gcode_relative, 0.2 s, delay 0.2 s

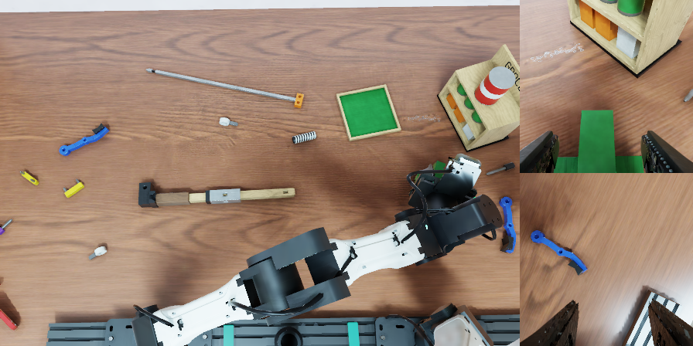R 118 -447 209, 19 -36 -91, -89 -46 0, 43. L 306 -306 70, 79 -35 -50, -40 -92 1, 49. Camera 22 31 905, 33 3 -94, 0 -100 -4

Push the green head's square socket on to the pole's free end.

T1 G91 G1 X0.6 Y-0.8 Z0.0 A-0.1 B-0.1 C0.1 S44.1
T2 G91 G1 X5.9 Y-1.8 Z-9.4 A0.3 B0.0 C0.2 S49.8
